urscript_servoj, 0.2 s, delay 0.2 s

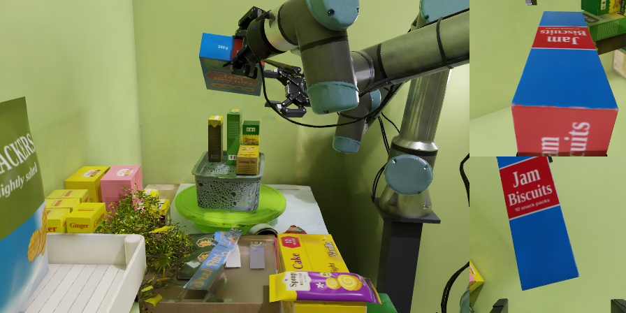R joints 72 -95 154 -247 -53 -226, 437 -138 383, 94 33 11, 12 -62 78, 85. L joints 58 -101 121 -184 -109 -67, 500 46 476, 60 -76 -26, 9 38 -92, 51. Camera 388 923 503, 11 -95 -28, -99 -12 1
servoj([1.2494, -1.6610, 2.6813, -4.3041, -0.9163, -3.9517]) # right
rq_move(8) # right
servoj([1.0088, -1.7571, 2.1047, -3.2150, -1.9053, -1.1653]) # left
rq_move(106) # left

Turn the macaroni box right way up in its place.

servoj([1.3244, -1.8592, 2.7552, -3.8567, -1.2159, -3.6157]) # right
servoj([1.0276, -1.6303, 1.7141, -2.5275, -2.1796, -0.5878]) # left
rq_move(108) # left
